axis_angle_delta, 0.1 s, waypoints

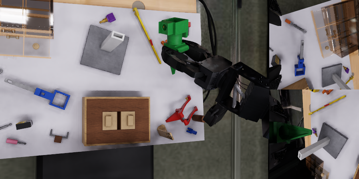R 429 -98 273, 56 43 -70, -34 90 28, 40. L 285 391 214, 33 -40 -85, -38 -89 27, 82. Camera 292 202 876, 4 -30 -95, -1 -95 30

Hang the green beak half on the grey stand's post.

right position: 0.4 0.4 0.4; rotation: 0.67 -0.31 -0.67 0.3; gripper: 0.0
left position: 0.1 -0.1 0.0; rotation: 0.19 0.95 0.24 0.1
